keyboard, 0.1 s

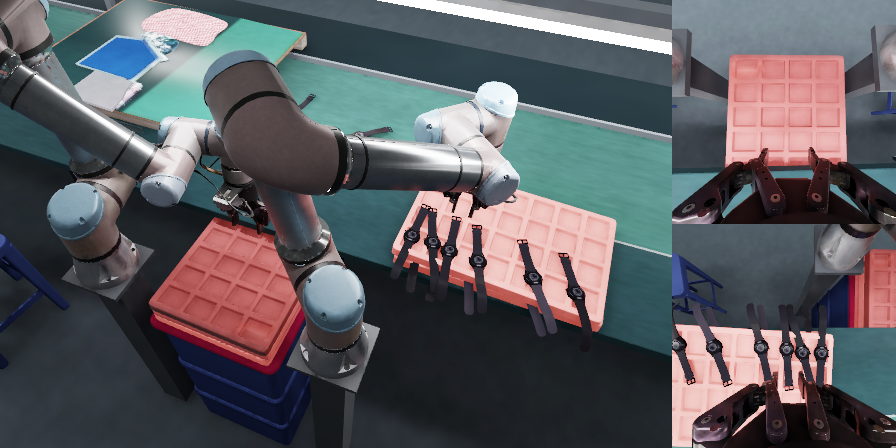R 299 857 772, -1 100 0, -92 -1 39, 35. L -218 952 799, -2 100 -4, -92 0 39, 65. Camera 1028, 0 76 65, 100 0 0

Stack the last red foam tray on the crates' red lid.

-
